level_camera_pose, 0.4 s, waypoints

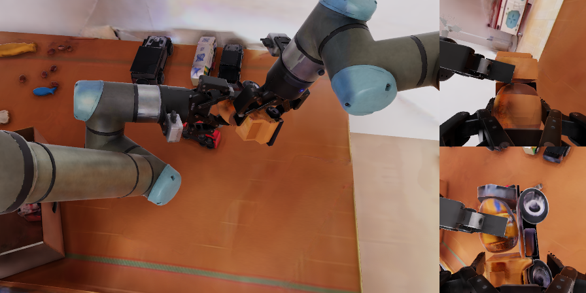R 40 645 462, -43 90 -2, 84 41 36, 88. L 1 646 493, 92 36 17, -31 92 -25, 65. Camera 856, -5 85 53, 100 5 0
R510661365457590498584541536088 L500662373592536517469592475065

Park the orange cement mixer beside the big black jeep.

R521638366457590498584541536088 L500662373592536517469592475024
